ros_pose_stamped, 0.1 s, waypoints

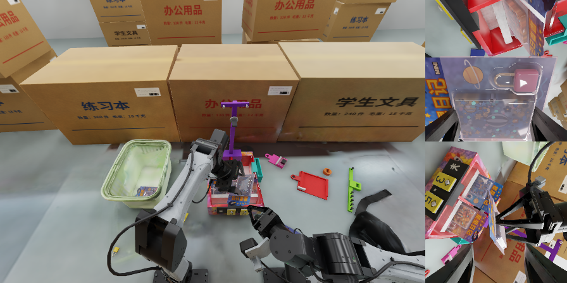R 137 -51 265, 76 44 -48, 24 49 84, 51. L 260 -23 233, -6 -62 -78, 94 -31 18, 67. Camera -71 69 822, 68 1 -73, -1 -100 -2
right_pose: {position: {x: 0.1374, y: -0.0512, z: 0.2649}, orientation: {x: 0.306, y: 0.803, z: 0.399, w: 0.320}}
right_gripper: {position: 0.0510}
left_pose: {position: {x: 0.2605, y: -0.0234, z: 0.2334}, orientation: {x: 0.781, y: 0.531, z: -0.209, w: 0.255}}
left_gripper: {position: 0.0672}

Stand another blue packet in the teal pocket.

right_pose: {position: {x: 0.1417, y: -0.0361, z: 0.2619}, orientation: {x: 0.264, y: 0.807, z: 0.390, w: 0.356}}
right_gripper: {position: 0.0502}
left_pose: {position: {x: 0.2537, y: -0.0364, z: 0.2338}, orientation: {x: 0.739, y: 0.571, z: -0.250, w: 0.256}}
left_gripper: {position: 0.0561}
